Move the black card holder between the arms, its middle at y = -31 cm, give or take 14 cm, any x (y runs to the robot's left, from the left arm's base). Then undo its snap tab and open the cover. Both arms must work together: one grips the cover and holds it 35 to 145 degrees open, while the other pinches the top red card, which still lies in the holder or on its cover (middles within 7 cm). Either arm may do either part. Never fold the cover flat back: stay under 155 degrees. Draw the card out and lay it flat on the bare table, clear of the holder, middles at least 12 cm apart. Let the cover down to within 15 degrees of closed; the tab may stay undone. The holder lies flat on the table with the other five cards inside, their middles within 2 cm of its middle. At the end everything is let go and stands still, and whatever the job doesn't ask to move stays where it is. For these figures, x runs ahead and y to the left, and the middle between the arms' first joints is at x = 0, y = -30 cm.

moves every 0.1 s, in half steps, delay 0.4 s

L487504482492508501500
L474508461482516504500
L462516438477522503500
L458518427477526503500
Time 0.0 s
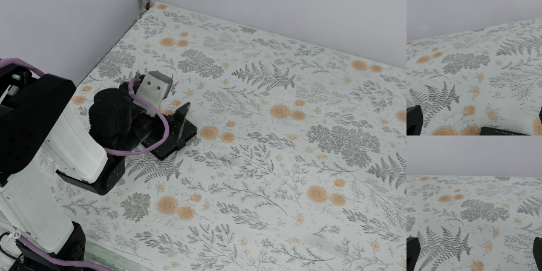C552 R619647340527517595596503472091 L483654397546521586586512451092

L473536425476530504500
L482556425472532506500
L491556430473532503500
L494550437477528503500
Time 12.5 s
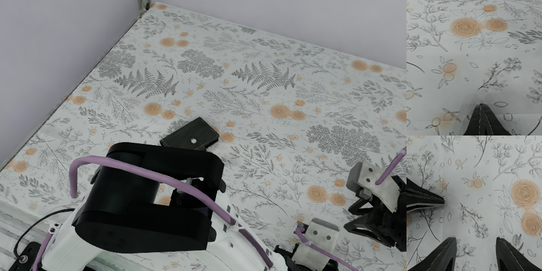C552 R562662332442577526541499591033 L548676327538548579591496459000

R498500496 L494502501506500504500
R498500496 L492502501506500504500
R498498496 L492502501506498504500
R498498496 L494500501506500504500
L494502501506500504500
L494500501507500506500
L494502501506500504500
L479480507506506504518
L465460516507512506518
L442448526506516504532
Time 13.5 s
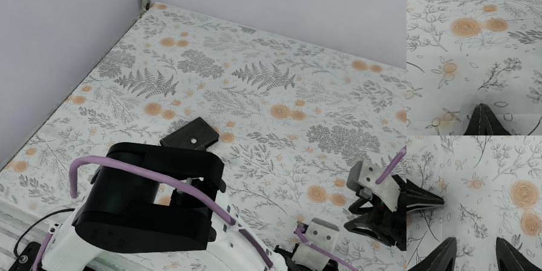C552 R562662332442577526541500591033 L548676327538548579591496459000

L435436536504518500520
L440430538502518495512
L441440544502518495519
L440452542503518497519
L437462541503518497512
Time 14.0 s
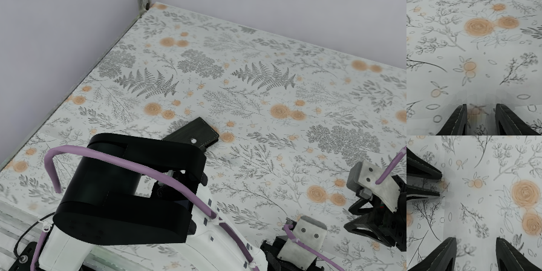C552 R562662331441577526541500591033 L539673329541548578588501453036

L436468542503520497519
L436470544503520497519
L438474543503522497512
L440476542503522497519
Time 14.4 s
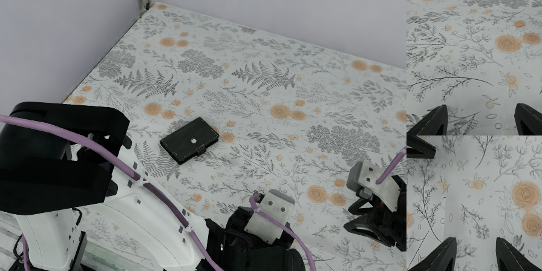C552 R562662331441577526540500591033 L528666336546547575585500447055

L441480540503524497519
L440484538503526497512
L440488538504526498500
L441494535504528498500
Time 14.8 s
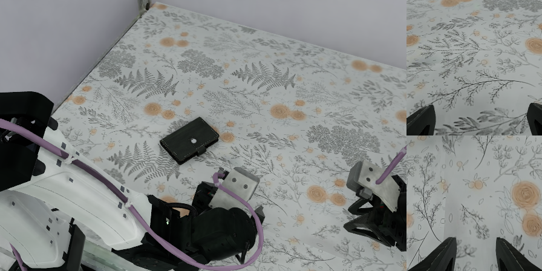C552 R562662331441577526540500591033 L515663344551547572582500443079

L444498532504530500500
L444504532503534503500
L447512528502536505500
L449518523501538506500
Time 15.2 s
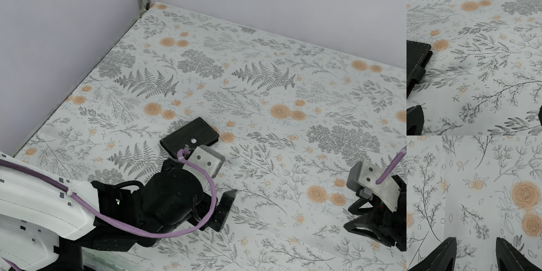C552 R562662331441577526540500591033 L503661353555545570579498439091

L457526517499542507500
L470524511500544504500
L482520508501544502500
L496508506505542498500
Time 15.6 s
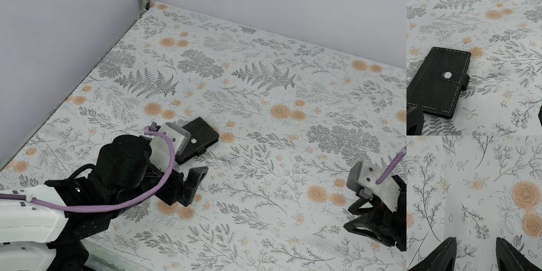C552 R562662331441577526540500591033 L489660364557543570578498438091

L510482507514538492500
L517464519522530490500
L519458527522524490500
L514464531521518493500
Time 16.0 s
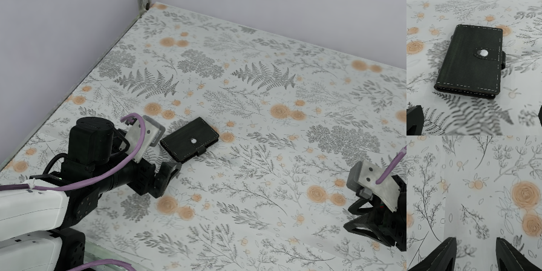C552 R562662331441577526540500591033 L479669368560553560573495432091

L509466531519514494500
L505468531519510494500
L507470530517510494500
L505472531517510494500
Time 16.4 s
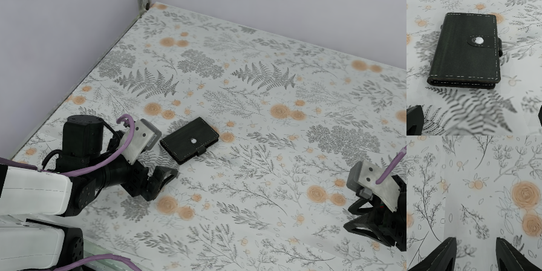C552 R562662331441577526540500591033 L480670369566551555566494425091

L506472528517510494500
L506470524517508494500
L510468517515508495500
L511466515515508493500
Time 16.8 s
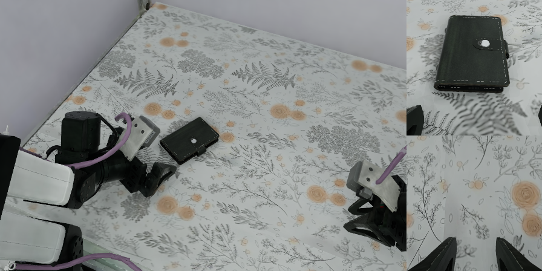C552 R562662331441577526540500591033 L479670371567550555566495425091

L511470515513508494500
L508470514513508494500
L508470514513508494500
L508472514513506494500
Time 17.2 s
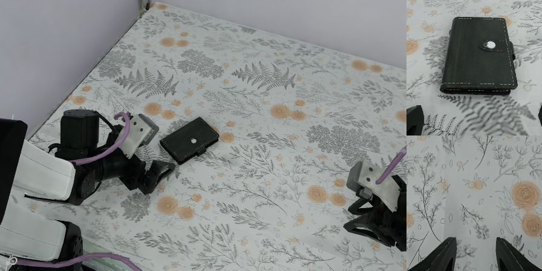C552 R562662331441577526540500591033 L478670372567549555565496424091

L508472514511506495500
L508472514512506497500
L508474512511506495500
L509474511511506495500
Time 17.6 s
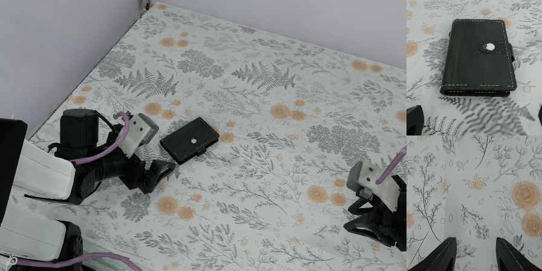C552 R562662331441577526540500591033 L479670372568549555565496424091

L508476512511506495500
L509476511511506495500
L508476512511506495500
L509476509509506496500
L509476509509506496500
L509476509509506496500
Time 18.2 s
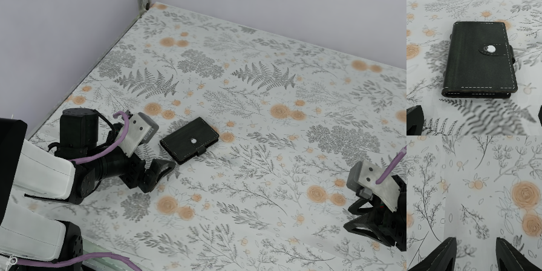C552 R562662331441577526540500591033 L479669373568548555565496424091

L507476510509506496500
L507476510509506496500
L509476509509506496500
L509476509509506496500
L520484526511506495500
L530488542514506496500
L536490552515504495500
L529476546519502494500
L525470546522500495500
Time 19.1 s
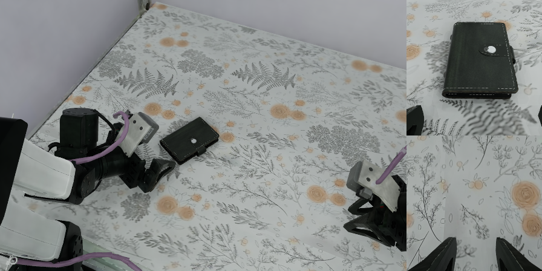C552 R562662331441577526540500591033 L479669373568548555565496424091

L521472543519500494500
L523482538515500495500
L524484533514500496500
L520482530514500496500
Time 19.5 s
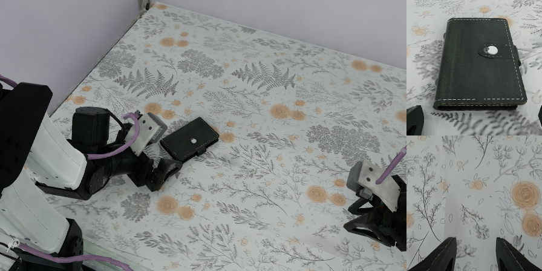C552 R562662331441577526540500591033 L482673376569548554563496423091

L520478530513500494500
L518480531513500494500
L519484529513500494500
L518484525511500495500
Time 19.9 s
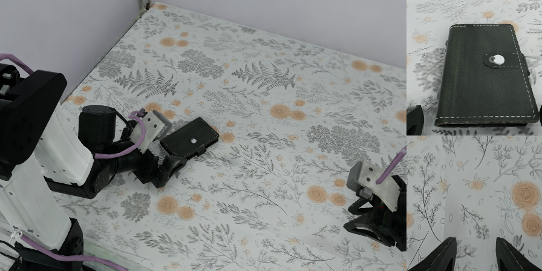C552 R562662331441577526540500591033 L485674379569548554563497422091

L514480522511500495500
L512474521513500494500
L510476517511500495500
L509478516509500496500
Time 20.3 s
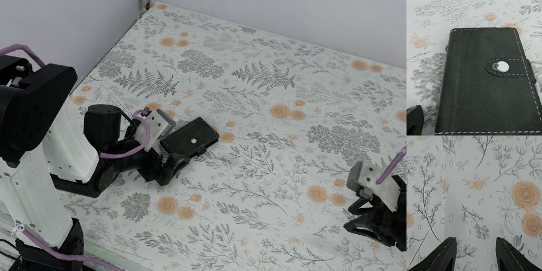C552 R562662331441577526540500591033 L486676380569547554563497422091

L509480516509500496500
L508480514509500496500
L508480514509502496500
L510480513509502496500
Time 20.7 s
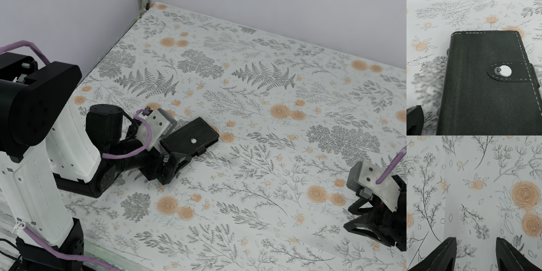C552 R562662331441577526540500591033 L486675381569546555563498423091

L510480513507502497500
L510480513507502497500
L510480513507502497500
L509482511507502497500
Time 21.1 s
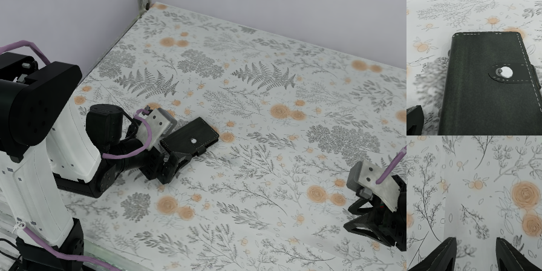C552 R562662331441577526540500591033 L487675382569546556564498423091

L509482511507502497500
L507484510507502497500
L506484508507502497500
L506484508507502497500
L506484508507502497500
L506484508507500497500
L506484508507502497500
L506486508505500498500
L505488506
L505488506
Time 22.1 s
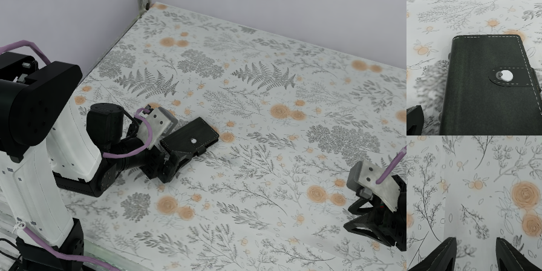C552 R562662331441577526540500591033 L487674382569545556563499423091

L503488507
L503488507
L503488507
L503488507
L503488507
L503488507
L503488507
L503488507
L502494504502500499500
L500500500
L499502498498500501500
L499502498498500501492
L498504496498500501492
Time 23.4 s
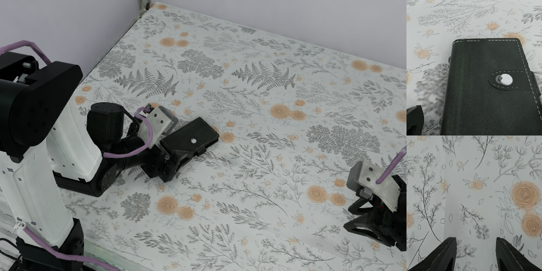C552 R562662331441577526540500591033 L487674382570545556563499423091

L498504496498500501484
L497502499498500501484
L497504497498500501484
L497504499498500501484
L497504499498500501492
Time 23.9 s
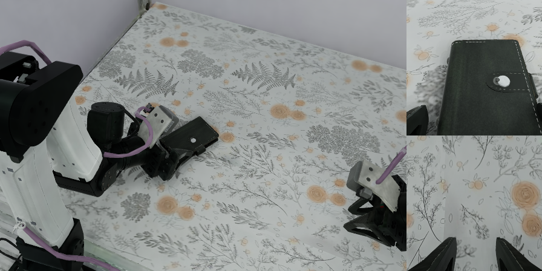C552 R562662331441577526540500591033 L487674382570544556563499422080

L497502499498500501492
L497502499498500501492
L497504497
L497504497
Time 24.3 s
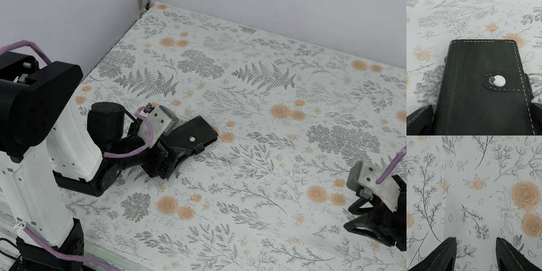C552 R562662332441577526540500591033 L487674382570544556563499422075

L497504499
L497504499
L497504499
L497504497
L497504499
L497502499
L497502499
L497502499
L497502499
L497504499
L497492499
L499478498
L503464492
L510452489
L518462486500498500490
L519480485
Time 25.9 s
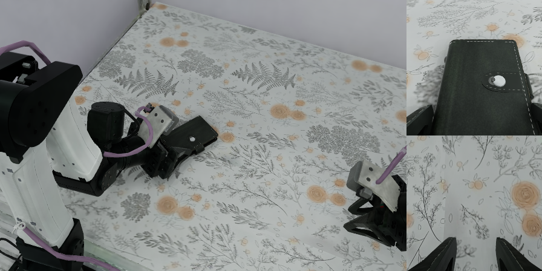C552 R562662332441577526540500591033 L487673382570545556563498422075

L516498486494494501490
L510504489494492501490
L511496491498492501490
L511490491502492499490
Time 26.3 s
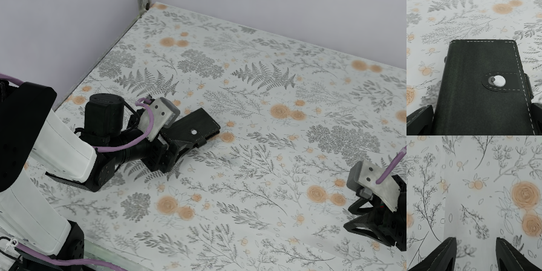C552 R562662332441577526540500591033 L490665380570543556562500422075

L507490492502494499490
L502496495
L496502495
L496504495
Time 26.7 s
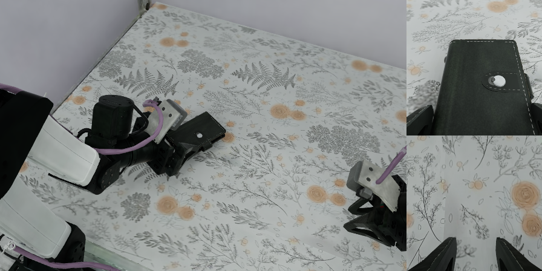C552 R562662332441577526540500591033 L492666379569546557564499423075

L498502495
L498502495
L499500494
L500500496
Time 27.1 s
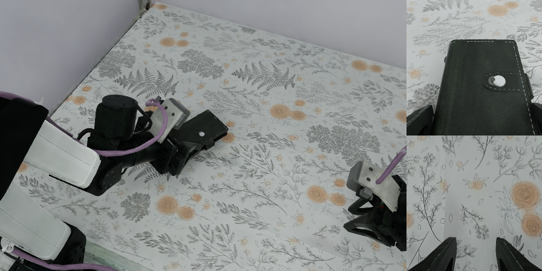C552 R562662332441577526540500591033 L492665379568546558565499424075

L499500494
L499500494
L499500494
L500500496
L500500496
L500500496
L518496481502492499490
L535492467502486499490
L555488451502482499490
L554488450501476497490
L536496464499470498490
L529502467498466501490
L531500471500464500490
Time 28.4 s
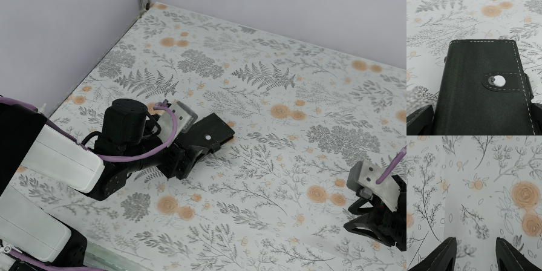C552 R562662332441577526540500591033 L501663372568545558565500424075

L532496475502466499490
L540488478504464498490
L544486480504462498490
L542488481504464498490
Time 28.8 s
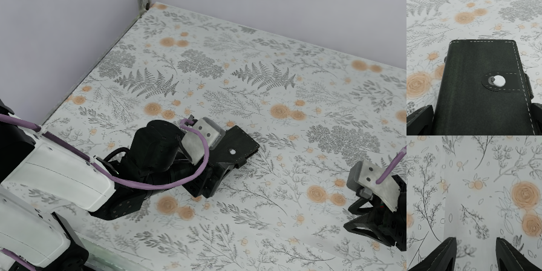C552 R562662332441577526540500591033 L509663363565546561569500427075

L542492477504464498490
L540498476504464498490
L535502476504466500490
L540502471504466500490
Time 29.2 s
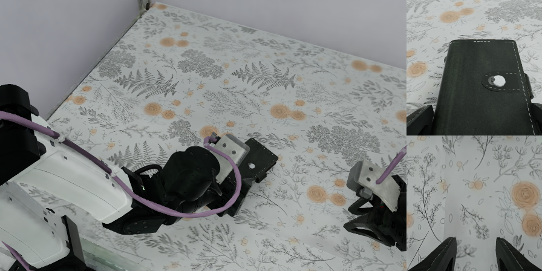C552 R562662332441577526540500591033 L519662355560546565574500432075

L539506469504466500490
L534506474505468502490
L534512469506468504490
L532518468509466505490
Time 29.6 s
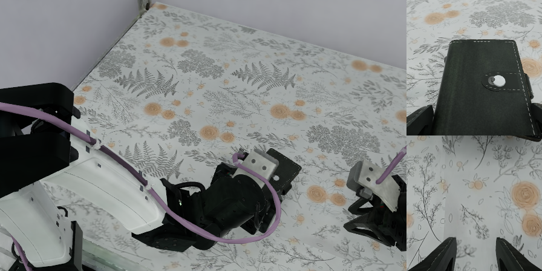C552 R562662332441577526540500591033 L530662347554546571580499440075

L529518472509468505490
L525526472509472505490
L513528481510472507490
L510528487511474506490
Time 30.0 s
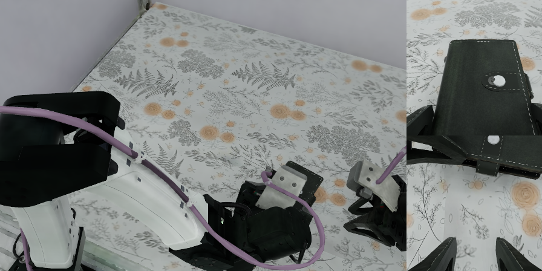C552 R562662332441577526540500591033 L541663339548546575585497447075

L506526489512476508490
L494516496514480507490
L488514503514484507490
L486514508516488506490
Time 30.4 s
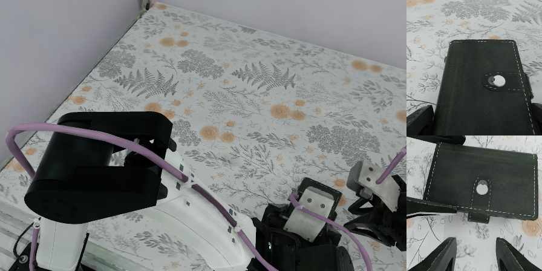C552 R562662332441577526540500591033 L548667333542547577589496454075

L487516510516490506490
L491516509516492506490
L494512505515492504490
L497508503514492502490
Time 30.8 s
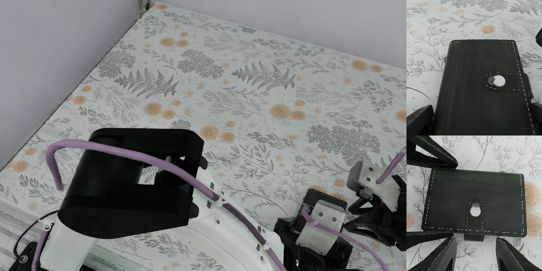C552 R562662332441577526540500591033 L549671331538548579591497458075

L498510505512492503490
L494510505513494505490
L490508507512496508490
L487508506512496508490
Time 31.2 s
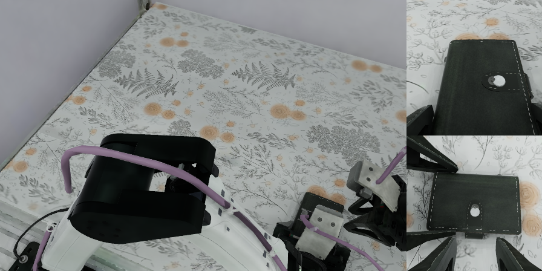C552 R562662332441577526540500591033 L550673331537548580591497459075

L487508506510496509490
L487508506510496509490
L487506506510496509490
L487508506510496509490
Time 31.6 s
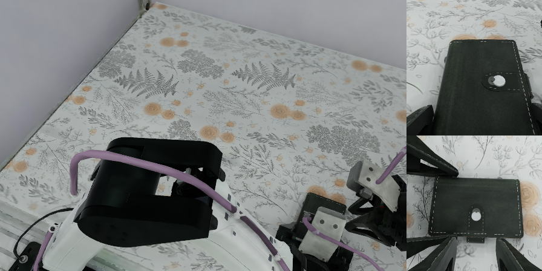C552 R562662332441577526540500591033 L550673331537546581592496461075

L487508506510496509490
L487508506510496509490
L487508506510496509490
L487508506510498509490
L487508506510498509490
L487508506510498509490
L487508506510496509490
L487508506510496509490
L487508506510498509490
L487508506510498509490
L487508506510498509490
L487508506510498509490
L487508506510498509490
L487508506510498509490
L487508506510498509490
L487508506510498509490
L487508506510498509490
L490506507510498507490
L490504507507498506490
L492504506504498505490
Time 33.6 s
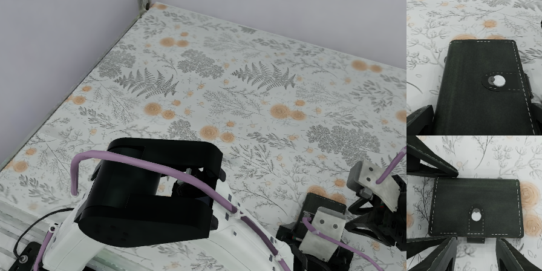C552 R562662332441577526540500591033 L550673331536546581592497461075

L492502506504498505490
L492502506504498505490
L492502506504498505490
L492502506504498505490
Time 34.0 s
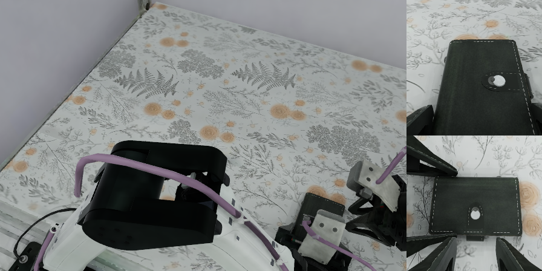C552 R562662332441577526540500591033 L550674331535544582592499461075

L492502506504498505490
L494502505
L494502505
L495502504
L495502504
L495502502
L495502502
L495502504
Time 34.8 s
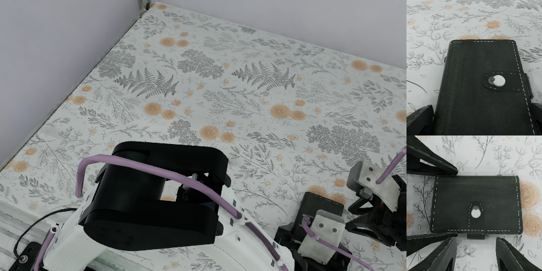C552 R561662332441576526541500591033 L550674331535543583592500462075

L495502504
L495502502
L495502502
L495502504
L495502504
R484516507 L495502502
R472530510500502500500 L495502502
R470532511 L495502504
R467544510 L495502504
R475552507495504498500 L495502502
R476556504495504498500 L495502502
R482548499495502498500 L495502502
R486542502 L495502504
R487538501 L495502502
